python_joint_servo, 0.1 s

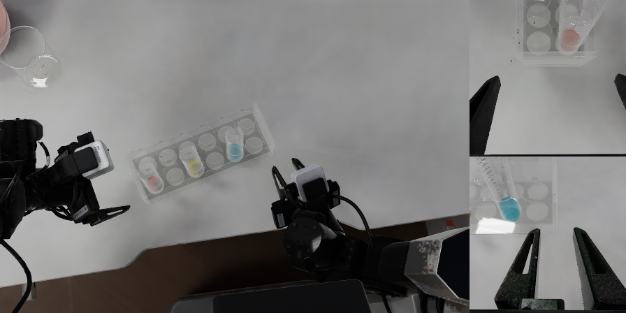R joints 66 98 -24 -42 -46 26, 249 -76 88, 88 22 -42, 25 -97 1, 27. L joints -4 95 -53 28 -42 63, 266 202 98, 17 -68 -72, -97 -26 1, 94. Camera 57 34 937, 25 -4 -97, -14 -99 0
right.servo_j([1.151, 1.717, -0.425, -0.730, -0.808, 0.454])
right.gripper.move(0.027)
left.servo_j([-0.072, 1.661, -0.925, 0.486, -0.728, 1.102])
left.gripper.move(0.094)

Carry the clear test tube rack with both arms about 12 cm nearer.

right.servo_j([1.156, 1.714, -0.425, -0.737, -0.812, 0.460])
right.gripper.move(0.028)
left.servo_j([-0.069, 1.657, -0.917, 0.476, -0.734, 1.104])
left.gripper.move(0.095)
